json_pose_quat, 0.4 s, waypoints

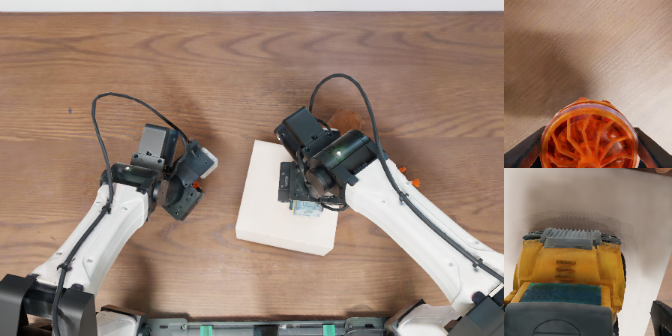R 254 -85 138, 16 -1 -99, -8 -100 0, 84. L 273 156 60, 23 -22 -95, -68 -73 1, 51. Camera 34 34 879, 33 -1 -94, -1 -100 1
{"right": {"position": [0.254, -0.085, 0.138], "rotation": [0.001, 0.996, -0.039, 0.082], "gripper": 0.084}, "left": {"position": [0.273, 0.156, 0.060], "rotation": [0.063, 0.918, -0.362, 0.149], "gripper": 0.051}}

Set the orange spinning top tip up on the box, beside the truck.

{"right": {"position": [0.254, -0.086, 0.145], "rotation": [0.002, 0.996, -0.040, 0.085], "gripper": 0.085}, "left": {"position": [0.273, 0.156, 0.062], "rotation": [0.062, 0.918, -0.362, 0.150], "gripper": 0.009}}
